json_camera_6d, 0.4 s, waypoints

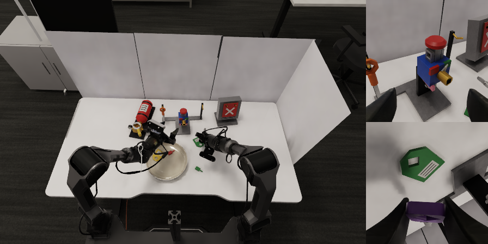R 109 86 1099, -25 -3 97, -87 -43 -24, 32. L -63 25 1019, 50 -49 71, 85 41 -32, 70. Camera 1028, 1 -55 -83
{"right": {"position": [0.109, 0.086, 1.099], "rotation": [-0.422, 0.903, -0.078, -0.872, -0.428, -0.239], "gripper": 0.032}, "left": {"position": [-0.063, 0.025, 1.019], "rotation": [0.132, -0.770, -0.624, 0.854, 0.408, -0.323], "gripper": 0.070}}

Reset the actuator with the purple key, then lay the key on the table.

{"right": {"position": [0.164, 0.087, 1.138], "rotation": [-0.235, 0.969, 0.074, -0.944, -0.246, 0.221], "gripper": 0.022}, "left": {"position": [-0.023, 0.011, 1.048], "rotation": [0.030, -0.806, -0.591, 0.986, 0.119, -0.112], "gripper": 0.070}}
